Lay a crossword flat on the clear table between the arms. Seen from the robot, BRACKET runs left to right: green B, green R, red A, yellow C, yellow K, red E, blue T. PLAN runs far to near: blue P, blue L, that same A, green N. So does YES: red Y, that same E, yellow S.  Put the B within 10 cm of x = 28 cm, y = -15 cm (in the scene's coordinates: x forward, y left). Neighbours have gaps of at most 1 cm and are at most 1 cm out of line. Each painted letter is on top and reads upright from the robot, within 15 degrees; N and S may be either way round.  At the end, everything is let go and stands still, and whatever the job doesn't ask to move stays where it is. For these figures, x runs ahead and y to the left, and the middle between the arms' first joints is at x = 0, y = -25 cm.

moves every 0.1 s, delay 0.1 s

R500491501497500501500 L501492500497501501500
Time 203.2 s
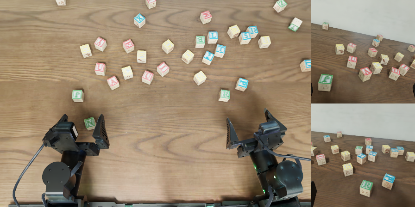C571 R563687305480512597598494521101 L456689305509515598597475495101

R500483502494501501500 L503484500493501501500
R498476509490501502460 L506476505488502501460
R497468515490502503460 L508468510488503501460
R496478525487503503464 L510478519485503501469
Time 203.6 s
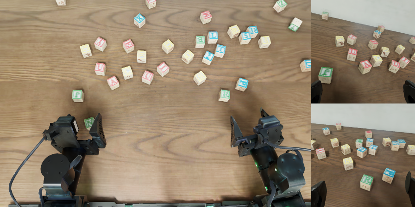C571 R562687306480523595598495521071 L457688305511528595597474497072

R494487531486503502482 L510489525484503501489
R492492538487503502492 L511495531485502501495
R491490542490503502500 L512495534486502502500
R493488535494503502500 L510491529491501501500
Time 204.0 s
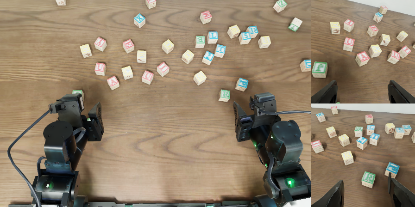C571 R561688316482543588598499520044 L460689313514550586597475499051

R492488536495503502500 L510489531493501501500
R491487540495503502500 L512491534492501501500
R489487544495503502500 L513491537492501501500
R489489545495503501500 L514493538492500501500
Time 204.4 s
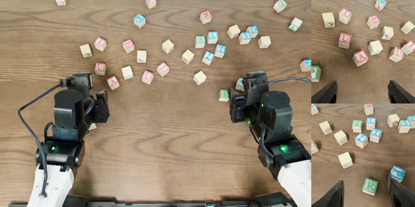C571 R558690327484555582598502518044 L463691323515563576597478500051

R488491546494503501500 L515494538492500502500
R488493547493503501500 L516494540491500502500
R491491535497503501500 L512492530495499501500
R490491535497503501500 L513492531496499501500
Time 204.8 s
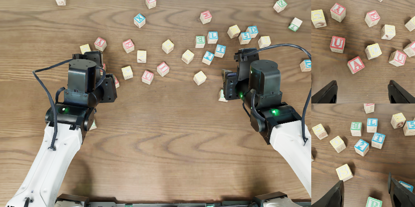C571 R555692340486564576599503516044 L468694334514574566598481500051

R489493538495503500500 L515494532494500501500
R486495547494503500500 L518496540492500502500
R489495536497503500500 L515496531495500501500
R489495536497503500500 L516496531495500502500
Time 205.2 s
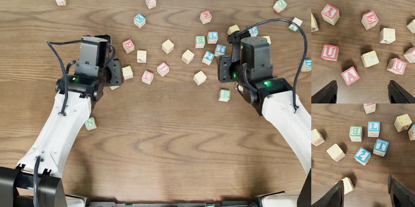C571 R553694351488571569599504513044 L472695344513581558599483501051

R488496539495503499500 L518497532493500502500
R485497548494503499500 L523499539492500503500
R488497535497503500500 L517498529495499502500
R488498535497503500500 L518499528495500502500
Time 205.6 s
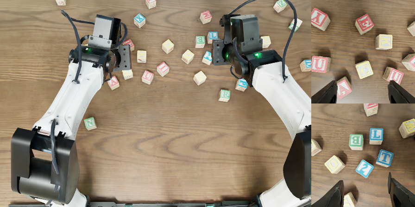C571 R550696362490578562599503511044 L477698353511587547599487500051

R487499537494504499500 L520499530492500503500
R485500542494503498500 L523501534492500504500
R484506542493504498500 L527508532491501505500
R484508543492504498500 L529511530489501506500
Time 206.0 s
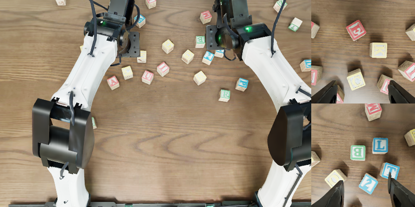C571 R547698372493585553600502509044 L482700360508593535600491500051

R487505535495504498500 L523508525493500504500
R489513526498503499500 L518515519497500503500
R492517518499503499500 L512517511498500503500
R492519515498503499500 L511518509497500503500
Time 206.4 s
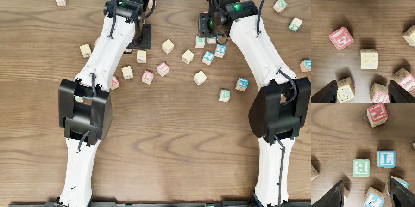C571 R544703381496589545600501506044 L489705367505597524600496498051

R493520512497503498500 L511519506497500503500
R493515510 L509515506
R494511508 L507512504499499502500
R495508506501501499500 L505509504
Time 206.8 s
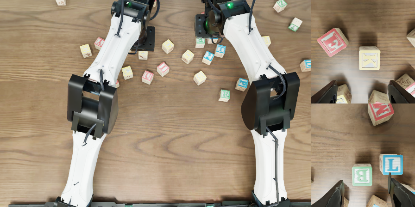C571 R543710383498591540600500505044 L491712368503598520600498497051

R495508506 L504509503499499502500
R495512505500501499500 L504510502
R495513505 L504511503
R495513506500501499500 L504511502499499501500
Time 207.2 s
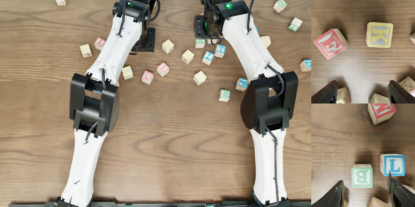C571 R543712383498592540600500504044 L491714368502598518600499497051

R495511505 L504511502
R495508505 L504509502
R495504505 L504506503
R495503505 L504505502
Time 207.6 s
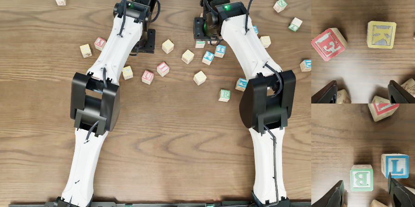C571 R543714383499592538600500504044 L491716368502599517600499497051

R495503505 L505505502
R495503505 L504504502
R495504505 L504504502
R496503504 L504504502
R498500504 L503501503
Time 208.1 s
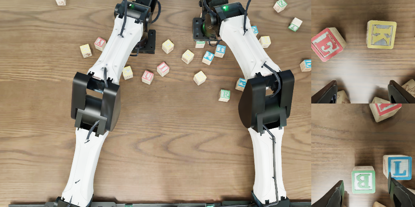C571 R542716383499592539600499504044 L491717367501599516600499497051

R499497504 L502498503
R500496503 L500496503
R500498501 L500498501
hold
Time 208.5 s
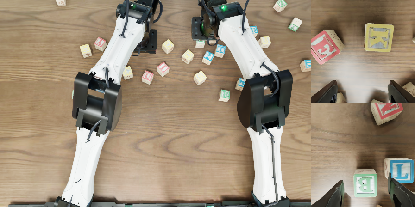C571 R542715384499592540600499503044 L492717368501598517600499497051

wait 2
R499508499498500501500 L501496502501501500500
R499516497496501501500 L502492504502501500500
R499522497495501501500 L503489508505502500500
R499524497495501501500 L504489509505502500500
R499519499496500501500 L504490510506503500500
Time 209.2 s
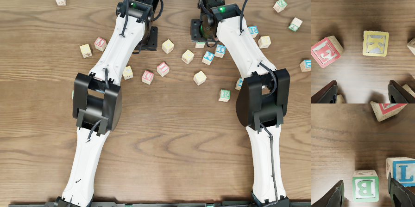C571 R542721384500593537600499502044 L493715371502598522600499497051

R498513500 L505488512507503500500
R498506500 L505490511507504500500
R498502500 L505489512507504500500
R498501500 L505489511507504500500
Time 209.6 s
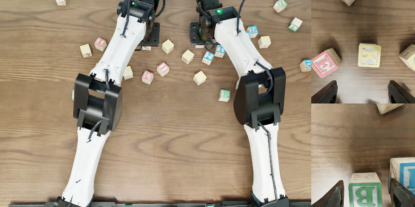C571 R542724384501594535600498502044 L494713375503596528600498497051

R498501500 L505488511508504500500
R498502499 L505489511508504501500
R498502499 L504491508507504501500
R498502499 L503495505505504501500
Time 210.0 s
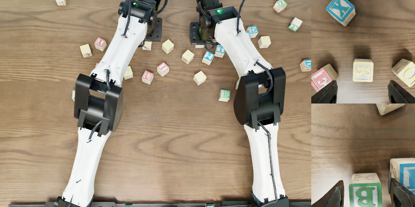C571 R542724384501593535600498502044 L496711380504593537600497495051

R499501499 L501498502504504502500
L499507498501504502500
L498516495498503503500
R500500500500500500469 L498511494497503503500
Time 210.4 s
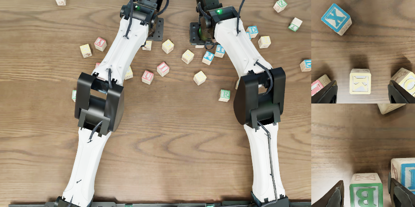C571 R542724384500594535600499502044 L497713382505591540600498493051

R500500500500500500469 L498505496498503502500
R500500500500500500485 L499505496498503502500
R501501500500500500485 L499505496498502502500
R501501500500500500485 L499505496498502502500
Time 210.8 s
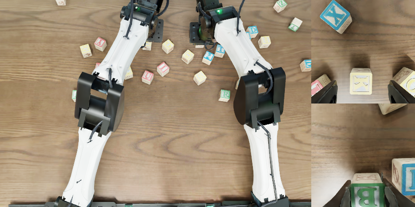C571 R542724384500594535600499503029 L497714382504592540600498493051

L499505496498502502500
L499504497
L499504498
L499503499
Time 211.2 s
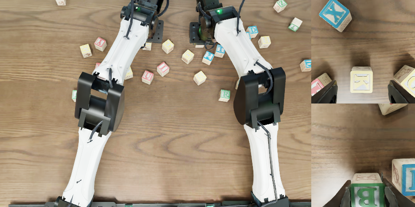C571 R542724384500594535600499503029 L497714381504592539600499492051

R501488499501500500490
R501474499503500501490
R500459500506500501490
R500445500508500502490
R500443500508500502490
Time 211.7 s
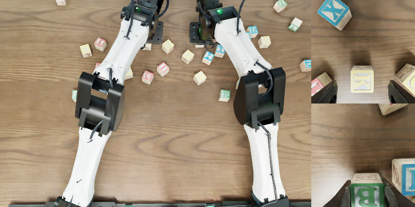C571 R542723384499593536600500503029 L497715381503592538600500491051

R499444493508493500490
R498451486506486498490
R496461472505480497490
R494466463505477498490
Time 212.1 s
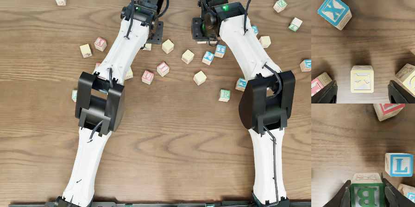C571 R542713381497592539600499509029 L497715381503592538600500491051

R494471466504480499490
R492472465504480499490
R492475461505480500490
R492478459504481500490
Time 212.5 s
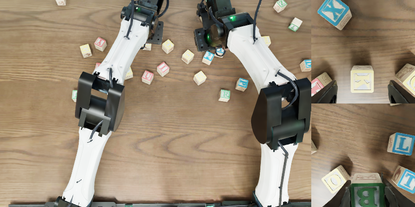C571 R541710371491592539597498526029 L497715381503592538600500491051

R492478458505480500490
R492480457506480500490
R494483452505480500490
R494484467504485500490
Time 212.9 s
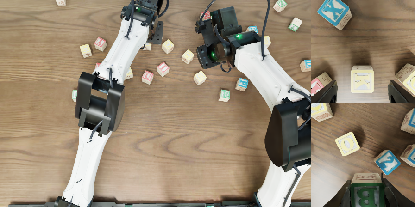C571 R541708357485591539591497542029 L497715381503592538600500491051

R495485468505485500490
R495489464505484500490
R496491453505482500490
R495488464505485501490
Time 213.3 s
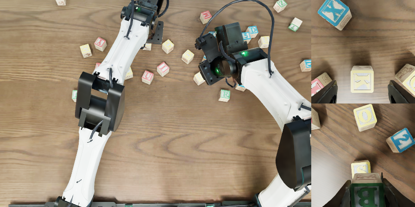C571 R541708346480591537584496554029 L497715381504592538600500491051

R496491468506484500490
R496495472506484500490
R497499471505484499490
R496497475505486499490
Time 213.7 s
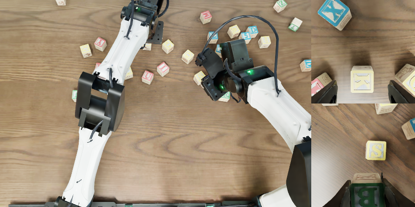C571 R542709336476590537577494564029 L497715381504592538600500491051

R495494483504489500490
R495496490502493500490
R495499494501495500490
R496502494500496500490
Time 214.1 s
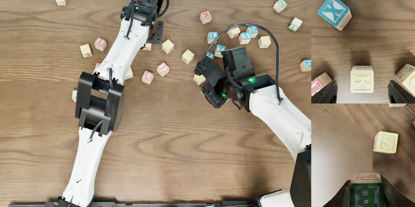C571 R542710332474589537571492570029 L497715381504592538600500491051

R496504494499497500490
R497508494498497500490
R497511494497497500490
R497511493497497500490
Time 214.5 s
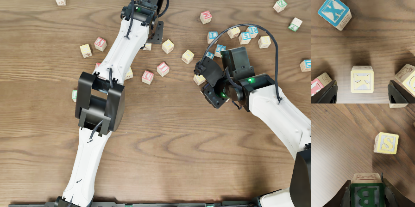C571 R541711332474589536571492570029 L497715381504592538600500491051

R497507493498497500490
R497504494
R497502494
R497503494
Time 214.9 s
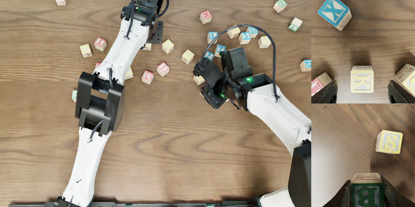C571 R541713332474590535570493571029 L497715381504592538600500491051

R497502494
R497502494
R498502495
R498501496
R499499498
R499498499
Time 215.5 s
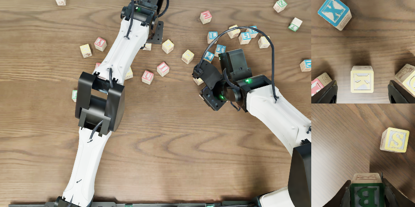C571 R541714331473590533569494572029 L497715381504592538600500491051

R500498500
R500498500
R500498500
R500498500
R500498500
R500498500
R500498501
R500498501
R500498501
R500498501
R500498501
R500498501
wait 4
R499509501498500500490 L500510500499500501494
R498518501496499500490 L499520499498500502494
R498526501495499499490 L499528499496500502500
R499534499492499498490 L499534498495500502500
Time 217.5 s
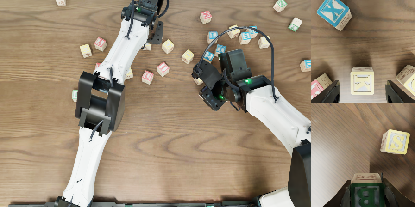C571 R540715331473590533569494572029 L497717381503592538600500491046

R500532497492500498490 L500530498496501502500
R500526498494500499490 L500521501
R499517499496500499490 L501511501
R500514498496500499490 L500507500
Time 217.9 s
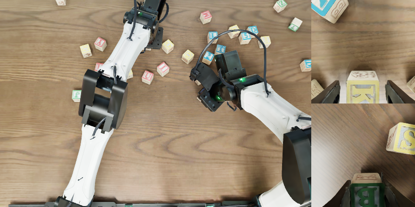C571 R540721331474592529569497573029 L497725381502594535600502491046

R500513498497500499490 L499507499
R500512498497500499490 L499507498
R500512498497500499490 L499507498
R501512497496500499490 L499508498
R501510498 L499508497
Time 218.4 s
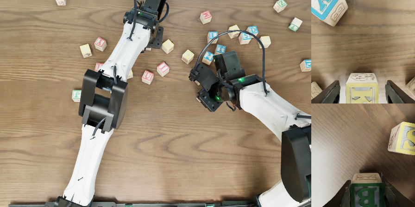C571 R540722331474592528568497573029 L497724382502593536600501490046

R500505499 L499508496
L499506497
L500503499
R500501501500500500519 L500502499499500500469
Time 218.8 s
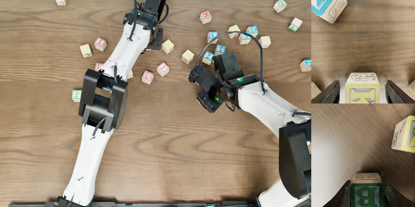C571 R540724330474593526568498573029 L497726381502594535600502490046

R500501501500500500519 L500501499500500500469
R500500501500500500514 L500500500500500500485
R500498501 L500500499500500500486
R500498501 L500500499500500500486
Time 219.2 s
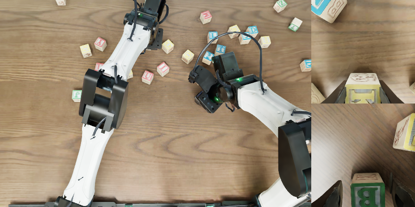C571 R540725330475593526568499573048 L497726381502594535600502490030

R500498501 L500500499500500500486
R500498501
R500498501
R500487501503500501500
R500477502505500502500
R499465502508500502500
R499455502510500503500
R500459513507506503500
R501467524503512503500
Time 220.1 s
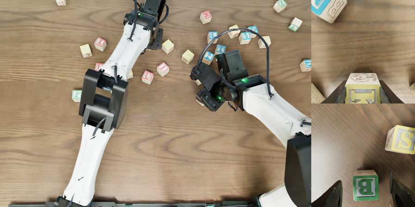C571 R540716331473591531569495573048 L497726381502594535600502490030

R503476538501516503500
R506486544499517501500
R510496544497517499500
R512499531498514498500
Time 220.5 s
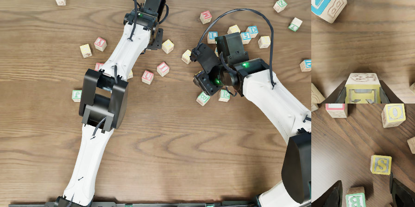C571 R537708341472589535576498566048 L497726381502594535600502490030

R516497533500515498500 L500490499501500500490
R517495537499517498500 L500481499502500499490
R518495544499518498500 L500473499503500499490
R520497546499519498500 L500460500505500498490
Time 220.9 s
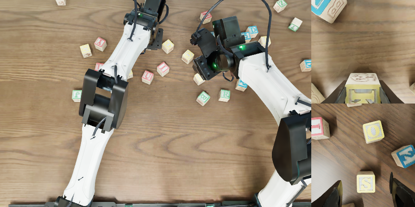C571 R537707352476590537583499556048 L497726381502594535600502490030

R522498546500520498500 L500448500507500497490
R522499542500519498500 L501441503509500496490
R524500540500520498500 L507439498508493495490
R526501541500521498500 L511443491506487493490
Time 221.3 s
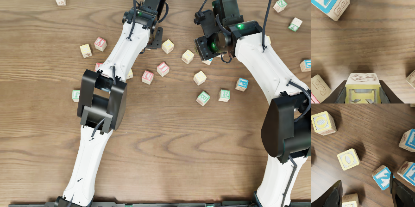C571 R540706366482590540590499543048 L496722380502594534600502490030

R525501536500519498500 L514452491505486493490
R527503533500519498500 L519456483505483493490
R528504533500520498500 L520459475504481494490
R528503531500519498500 L519461473504480494490
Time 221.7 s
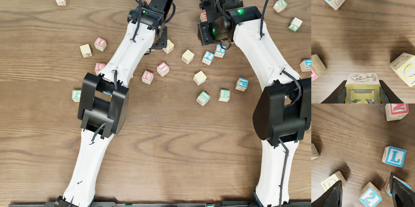C571 R543705378488590542596500529048 L500717374500594533600500502030

R527508526500519498500 L519462470505479494490
R526510522500520499500 L516465467504477495490
R524511517500518499500 L512467471505478495490
R521518511498514499500 L511469470506477495490
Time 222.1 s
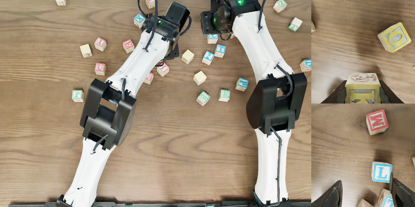C571 R547707387494590544599501512048 L507714361494595530598500520030

R519523506497510498500 L509471467506476495490
R517524503496507497500 L508472471507478495490
R516517502497506497500 L508473469508478495490
R516509503499505497500 L505475468509478496490
